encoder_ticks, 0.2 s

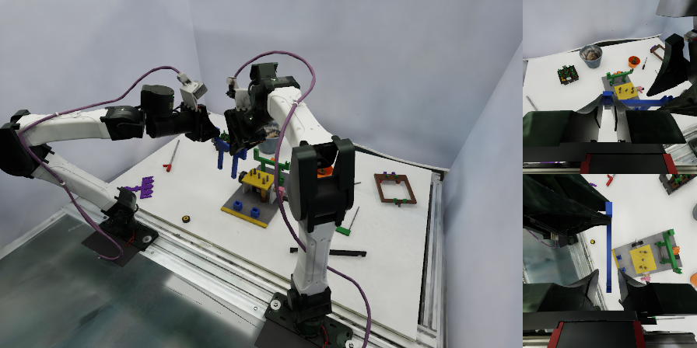R joints 43 96 103 -59 -29 -14, 240 22 266, 6 72 -69, 93 -30 -23, 40. L joints -49 53 51 -14 -30 -10, 269 121 284, 93 -29 -23, -29 -96 4, 18. Camera -290 -340 692, 68 37 -63, 47 -88 -1
2535,3143,3216,1382,1714,1893,40,1486,2653,2631,1892,1701,1936,18

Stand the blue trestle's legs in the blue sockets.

2545,3155,3196,1403,1725,1906,40,1487,2651,2632,1893,1707,1935,0
